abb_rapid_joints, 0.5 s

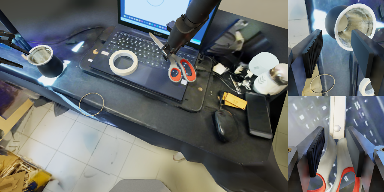R joints -11 91 6 -34 76 69 -1, 679 -116 76, 24 13 -96, 60 -80 4, 27. L joints -126 -89 107 -98 -14 113 -88, 612 346 141, 28 -13 -95, 86 -41 31, 37. Camera 307 -27 546, 41 0 -91, 0 -100 0
T_ROB_R: MoveAbsJ [-11.4,90.7,6.2,-34.5,76.1,68.7,-1.2], vmax, fine, tool0;
T_ROB_R: g_MoveTo 27.5;
T_ROB_L: MoveAbsJ [-125.6,-89.5,106.9,-97.6,-14.4,112.9,-88.0], vmax, fine, tool0;
T_ROB_L: g_MoveTo 36.9;

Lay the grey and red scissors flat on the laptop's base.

T_ROB_R: MoveAbsJ [-12.2,96.7,8.8,-26.3,74.6,69.5,3.3], vmax, fine, tool0;
T_ROB_R: g_MoveTo 16.4;
T_ROB_L: g_MoveTo 38.3;
